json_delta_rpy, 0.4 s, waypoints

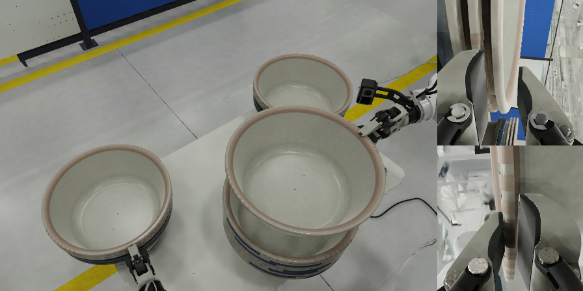R 400 -166 399, 14 98 -12, -1 -12 -99, 9. L 542 420 192, 99 -7 -14, 14 -1 99, 19. Camera 145 430 1043, 51 -35 -78, -56 -83 0

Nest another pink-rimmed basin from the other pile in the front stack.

{"right": {"position": {"x": 1.1, "y": 3.7, "z": -68.4}, "rotation": {"roll": -1.4, "pitch": 0.5, "yaw": -0.5}, "grip": 0.00}, "left": {"position": {"x": 17.8, "y": -0.7, "z": 4.4}, "rotation": {"roll": 0.0, "pitch": -0.2, "yaw": 0.0}, "grip": 0.16}}
